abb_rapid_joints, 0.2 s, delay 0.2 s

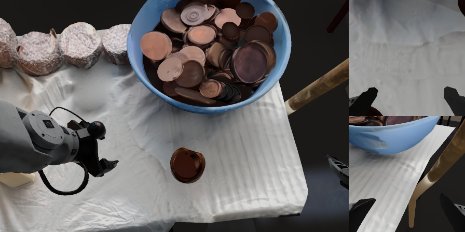R joints -125 -79 152 -121 -1 28 82, 251 -400 161, 73 32 -60, 39 -92 -2, 82. L joints 151 70 -95 -114 -100 -11 -2, 351 136 54, 18 -38 -91, -91 -42 0, 81. Camera 98 -4 812, 39 -5 -92, -13 -99 0
T_ROB_R: MoveAbsJ [-124.8,-78.7,152.0,-120.5,-1.4,28.0,81.8], vmax, fine, tool0;
T_ROB_R: g_MoveTo 82.2;
T_ROB_L: MoveAbsJ [150.5,70.5,-94.6,-113.8,-100.0,-10.9,-2.3], vmax, fine, tool0;
T_ROB_L: g_MoveTo 81.2;

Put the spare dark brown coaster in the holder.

T_ROB_L: MoveAbsJ [150.3,63.9,-92.1,-113.5,-104.1,-10.4,-0.4], vmax, fine, tool0;
T_ROB_L: g_MoveTo 82.2;
